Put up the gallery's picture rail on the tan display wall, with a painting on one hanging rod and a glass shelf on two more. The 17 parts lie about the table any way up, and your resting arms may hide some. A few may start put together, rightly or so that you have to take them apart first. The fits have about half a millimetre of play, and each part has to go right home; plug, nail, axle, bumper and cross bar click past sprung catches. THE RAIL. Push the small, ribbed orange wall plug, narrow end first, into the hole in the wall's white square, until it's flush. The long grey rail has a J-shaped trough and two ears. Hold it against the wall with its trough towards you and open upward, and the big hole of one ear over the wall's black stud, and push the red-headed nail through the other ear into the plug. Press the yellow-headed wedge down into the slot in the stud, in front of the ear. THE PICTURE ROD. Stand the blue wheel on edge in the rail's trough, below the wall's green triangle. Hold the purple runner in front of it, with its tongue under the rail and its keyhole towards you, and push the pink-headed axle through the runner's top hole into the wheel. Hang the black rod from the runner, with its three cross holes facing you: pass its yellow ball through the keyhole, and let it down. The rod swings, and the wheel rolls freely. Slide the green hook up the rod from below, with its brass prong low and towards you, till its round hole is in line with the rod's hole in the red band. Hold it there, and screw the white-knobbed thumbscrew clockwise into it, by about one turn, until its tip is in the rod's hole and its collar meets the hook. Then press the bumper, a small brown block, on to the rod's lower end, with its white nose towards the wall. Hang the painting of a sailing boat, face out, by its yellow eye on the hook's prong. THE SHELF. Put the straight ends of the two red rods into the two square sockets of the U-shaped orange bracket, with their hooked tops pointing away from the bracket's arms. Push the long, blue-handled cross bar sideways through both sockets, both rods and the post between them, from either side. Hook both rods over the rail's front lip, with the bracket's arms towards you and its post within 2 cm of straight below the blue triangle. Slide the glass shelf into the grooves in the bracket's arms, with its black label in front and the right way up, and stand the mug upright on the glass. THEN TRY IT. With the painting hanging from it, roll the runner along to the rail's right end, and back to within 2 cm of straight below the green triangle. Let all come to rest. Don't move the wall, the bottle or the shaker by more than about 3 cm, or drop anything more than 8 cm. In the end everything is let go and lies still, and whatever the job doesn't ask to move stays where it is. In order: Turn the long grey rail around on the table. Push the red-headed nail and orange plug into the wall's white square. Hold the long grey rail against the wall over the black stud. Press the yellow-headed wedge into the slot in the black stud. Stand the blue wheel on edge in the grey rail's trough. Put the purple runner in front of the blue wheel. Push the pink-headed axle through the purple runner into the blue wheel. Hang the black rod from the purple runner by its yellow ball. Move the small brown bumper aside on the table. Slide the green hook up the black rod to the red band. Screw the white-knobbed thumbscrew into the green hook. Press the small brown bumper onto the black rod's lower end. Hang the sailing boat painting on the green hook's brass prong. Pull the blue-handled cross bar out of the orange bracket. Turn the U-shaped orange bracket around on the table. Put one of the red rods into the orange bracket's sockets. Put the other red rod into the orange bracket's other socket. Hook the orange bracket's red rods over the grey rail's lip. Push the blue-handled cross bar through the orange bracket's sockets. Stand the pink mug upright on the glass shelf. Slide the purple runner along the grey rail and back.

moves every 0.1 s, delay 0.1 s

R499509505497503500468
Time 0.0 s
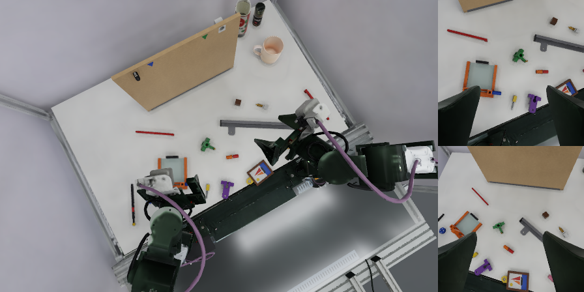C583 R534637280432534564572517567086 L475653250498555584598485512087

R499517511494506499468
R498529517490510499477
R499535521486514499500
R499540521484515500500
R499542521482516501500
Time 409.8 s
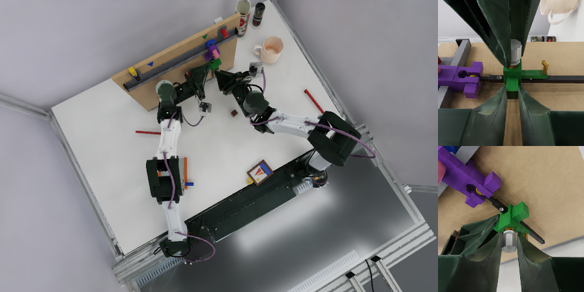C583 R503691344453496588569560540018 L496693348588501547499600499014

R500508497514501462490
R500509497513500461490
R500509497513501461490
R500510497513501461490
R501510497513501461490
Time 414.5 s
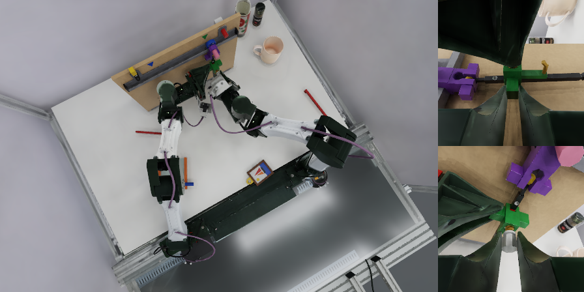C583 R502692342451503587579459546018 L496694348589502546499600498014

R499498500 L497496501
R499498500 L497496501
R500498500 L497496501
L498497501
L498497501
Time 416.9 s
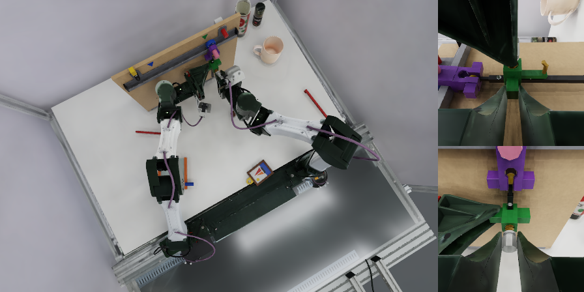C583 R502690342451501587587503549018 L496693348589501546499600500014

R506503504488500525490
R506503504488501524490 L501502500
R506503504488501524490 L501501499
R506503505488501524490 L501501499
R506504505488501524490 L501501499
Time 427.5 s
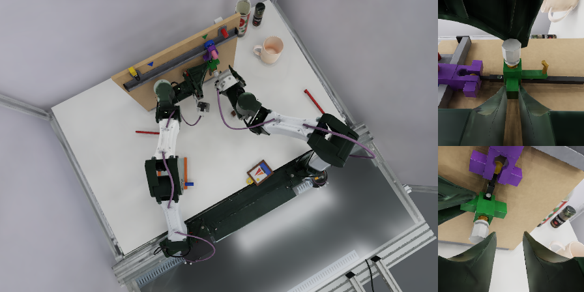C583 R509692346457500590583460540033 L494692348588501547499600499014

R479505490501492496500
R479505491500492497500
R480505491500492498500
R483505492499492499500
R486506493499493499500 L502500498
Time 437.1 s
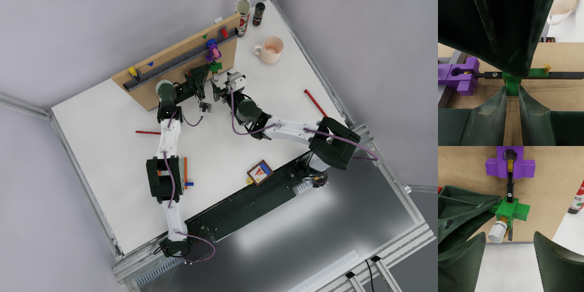C583 R503693340454500589589501546062 L496693348589501546499600499014

R496502505
R496502505
R496502505
R497502503
R499502502
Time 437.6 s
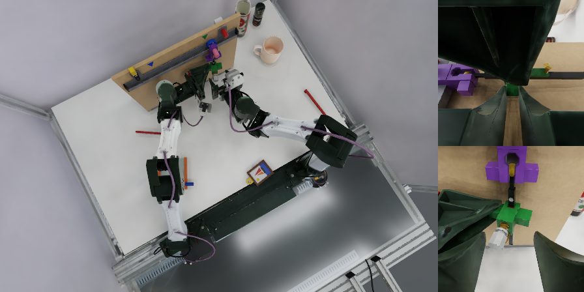C583 R502693341454500589589501546062 L496693348589501546499600499014

hold
hold
hold
R500501500500499500490
R500501500500500500490
R500501500500500500493
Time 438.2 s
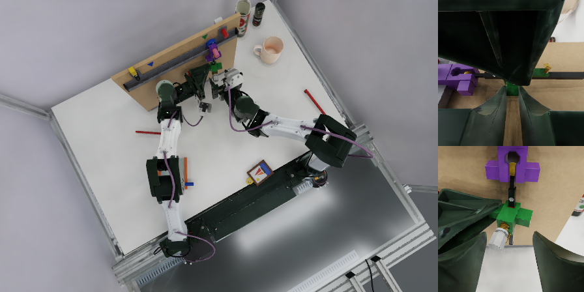C583 R502694342453500588588500547052 L496693348588501547499600499014

hold
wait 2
R501500500500500500490
R501499501500500500490
R501499501500500500483
R502499502500500500490
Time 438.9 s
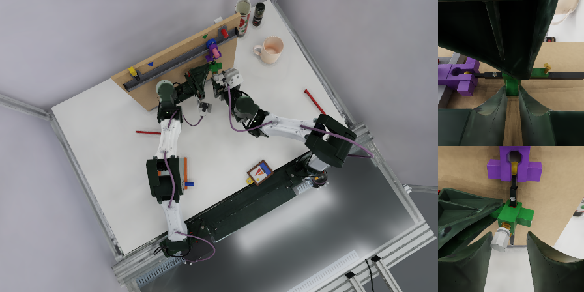C583 R501694341452500588588500548040 L496693348588501547499600499014

R503499503500501500485
R506499505500503500491
R508499506500503500485
R510498507500505500491
R511499508500505500476
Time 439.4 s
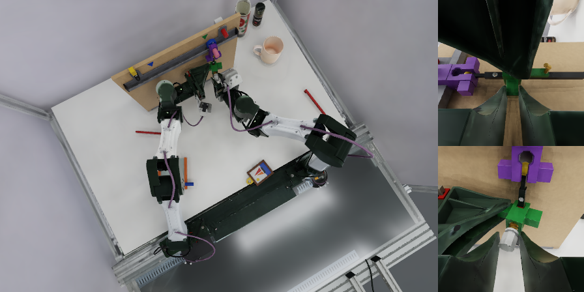C583 R500694341448500585585501552023 L496693348588501547499600499014

R511499508500506500478
R511499508500506500478
R511499508500506500478
R511499508500506500490
R511499507500505500490
R511499507500505500490
R510499507500505500490
R510499507500505499490
R509499506500505499490
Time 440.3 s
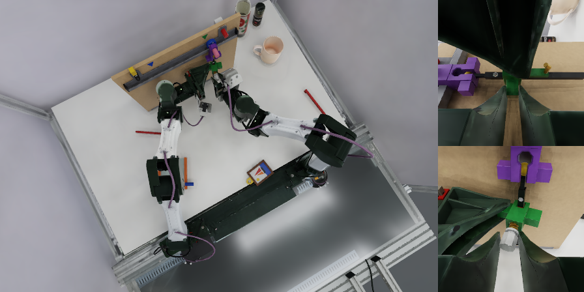C583 R500694341448500586586501552022 L496693348588501547499600499014

R508499505500504499490
R507499504500504499490
R506500503
R505500502
R504500502
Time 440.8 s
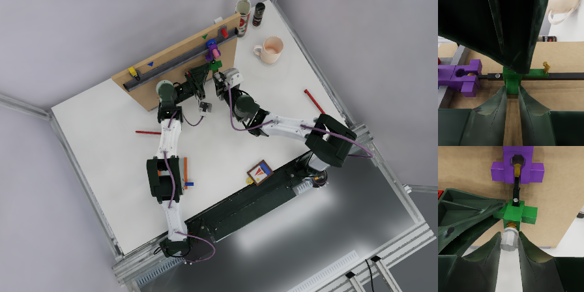C583 R501694342451500587587501549020 L496693348588501547499600500014

R503499501
R502500501
hold
L498501500
L498501500
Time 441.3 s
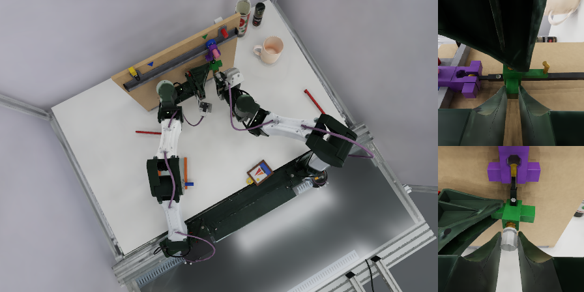C583 R502694342452501588588501548019 L496693348588501547499600500014

L498501500
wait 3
R501500500
R502500501
R503500501
R504500502
R505500502
R505501503
R506501503
R507501504
R507501504
R508501504
R508501504
R507501503
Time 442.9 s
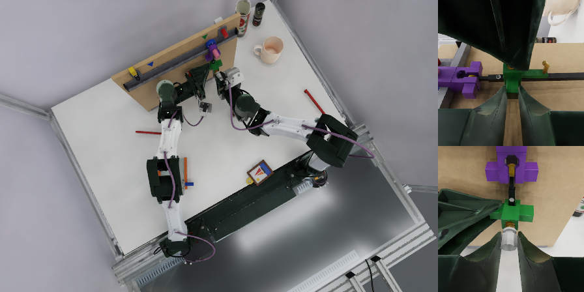C583 R502694342452501588588501548019 L496693348589501546499600499014

R506501503
R505502502
R504502502 L499502500
R504502501
R504502501 L499502500
R504502502 L499502500
R504502502 L499502500
R504502502 L499502500
R504502501
R504502501 L499502500
R504502501 L499501501
R504502501 L498501501
R503501501 L498501501
R503502501
R503502501 L499501501
R503501501 L499501501
R503502502 L499501501
R503502502498500508490 L499501501
R503502502495500515490 L499501501
R503502502492500522490 L499501501
R503502503490500526490 L499501501
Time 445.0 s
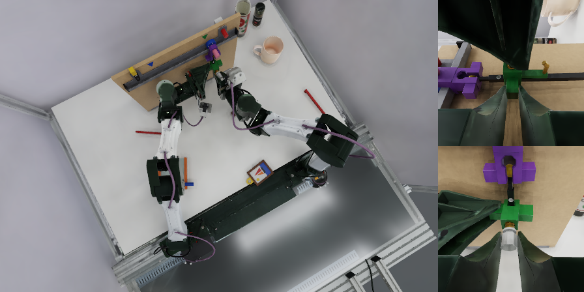C583 R502693342451500587587508548018 L497693347589501546499600500014

R502502503489500528490 L498501501
R501503503489500529490 L498502502
R501503503488501530490 L498501502
R501503503488501531490 L498501502
R501503503488501531490 L497502502
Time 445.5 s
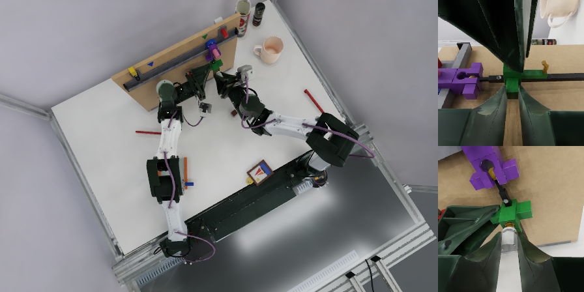C583 R502693342452497588580539545018 L497693347589501545499600500014

R501503504489501531490 L497501503
R501503504489501531490 L497502503
R502503504489501531490 L497501503
R502503504489502532490 L497502503
R502504504488502532490 L497502503
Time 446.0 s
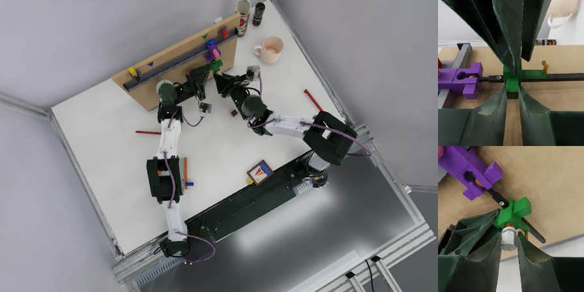C583 R502693342454494589564567538018 L497693347589501545499600500014

R502504504488502532490 L497502503
R502504503488502532490 L497501503
R503504503488503532490 L498501503
R503504503488503532490 L498501502
R503505503488503532490 L499501502
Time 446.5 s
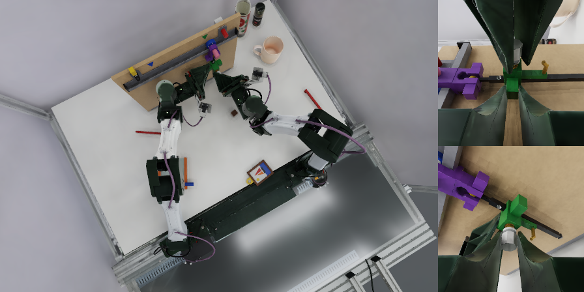C583 R502693343457492590540588527018 L496693347589501545499600500014

R503505502488503532490 L499501502
R504505502488503532490 L499501502
R504505501488502532490
R504506501487502532490
R503506500487502533490
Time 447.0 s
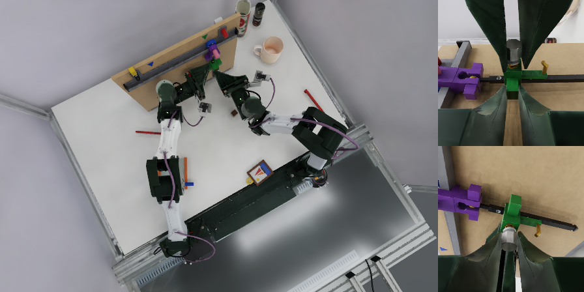C583 R502693344461491591511598515018 L496693347589501546499600500014

R503506500487502533490
R503506499487503533490
R503506499487503533490
R502506499487503533490
R502506499490503526490
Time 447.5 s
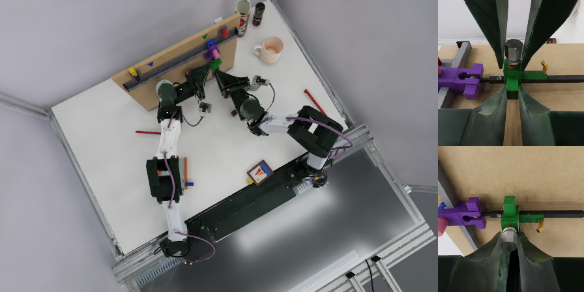C583 R502693344463492593484599503018 L496693347589501546499600500014

R501506499493503519490
R500505499495502513490
R500505498497502511490
R499505498497502509490
R499505498497502509490
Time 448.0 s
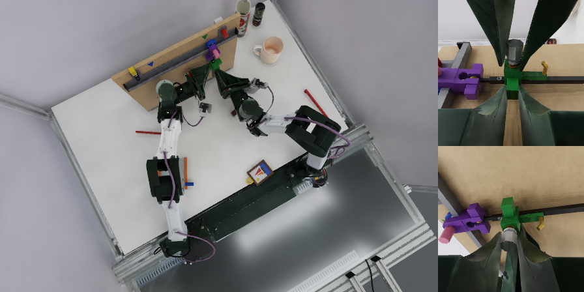C583 R503693344465492594472596498018 L497693347589501545499600500014

R499505498498502508490
R499505498498502508490
R499505498498502508490 L499501501
R499505498498502508490 L499501501
R499505498498502508490 L499501501
R499505498498502508490 L499501501
R499505498498502508490 L499501501
R499504498502502502490
R499504498506502495490 L499501501
R499503498510502489490
R499503498512502484490 L499501501
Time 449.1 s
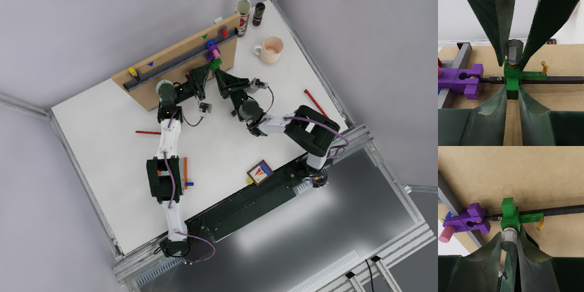C583 R503693344466491594475597500018 L497693347589501545499600500014

R499503498514501482490 L499501501
R499503497515501480490 L499501501
R498503497516500480490 L499501501
R498502497516499479490 L499501501
R498502497516498479490 L499501501
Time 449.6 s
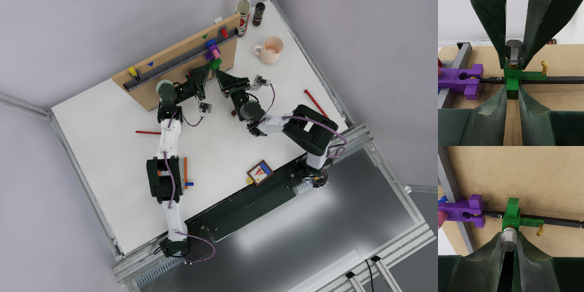C583 R503693344466485593499599516018 L497693347589501545499600500014

R498502496516498478490
R498502496512498485521
R498503496508498491521
R498503496505497497519
R483503484504490498500 L505501500
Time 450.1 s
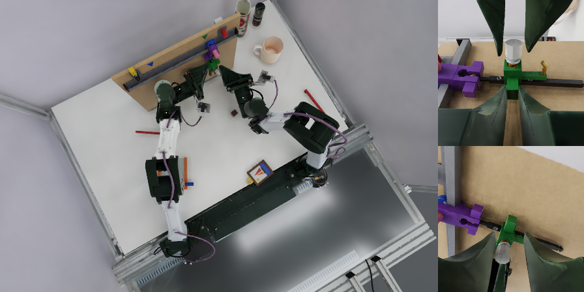C583 R510693350473481594522594526037 L495693347589501546499600499014

R468502472504483499500 L505501501
R463503469503481499500 L505501501
R465504471503482500500 L504501501
R470503477504483492500 L504501501
R480500485507485485500 L504501501
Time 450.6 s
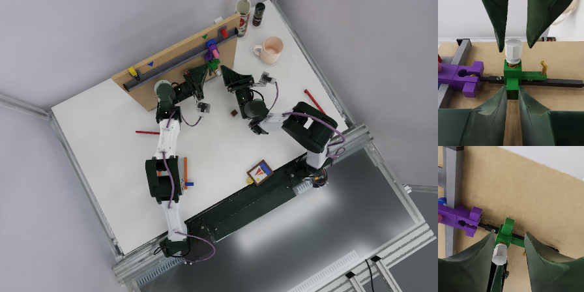C583 R508693348472479594522594528038 L495693347589501546499600499014

R487499491508487477500 L505501500
R487500491509487472500 L507502500
R487501491509488469500 L507502500
R487502492508489467500 L506502500
R487503492508490466500 L506502500
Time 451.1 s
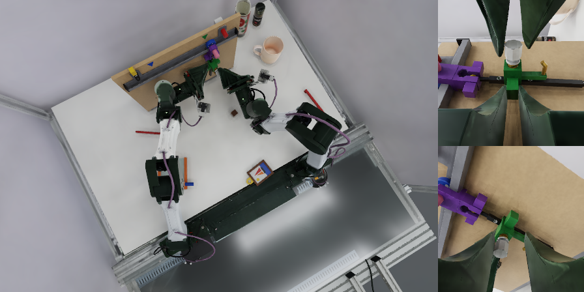C583 R507692347462478590541583538038 L495693347589501546499600499014

R488505492507490466500 L506502500
R490503493507491467500 L506502499
R491503494507493467500 L506502499
R492502495507494467500 L506502499
R493501496507495468500 L505502499
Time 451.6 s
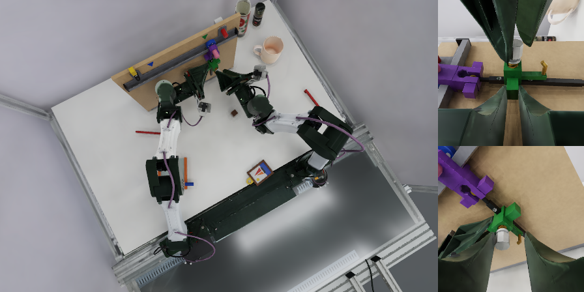C583 R506693345452487587565561545038 L496693348588501547499600499014

R493500497507496468500 L504502498
R493500497507496468500 L503502498
R492500497509497469500 L502502497
R493498497511497471500 L502502497
R494495497513497473500 L502502498
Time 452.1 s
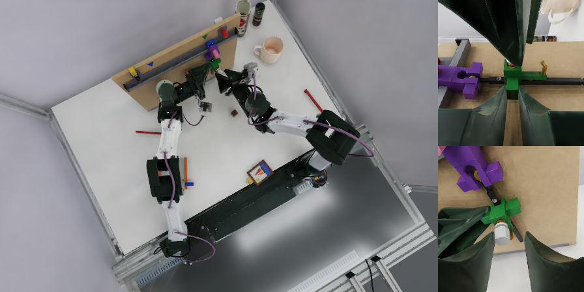C583 R506695345449496586580533549038 L496693348588501548499600499014

R495491498514497475500 L502501498
R494486499515497476500 L502502498
R493483499516497477500 L502502498
R492483499516498478500 L502502498
R492484498516498478500 L501502499
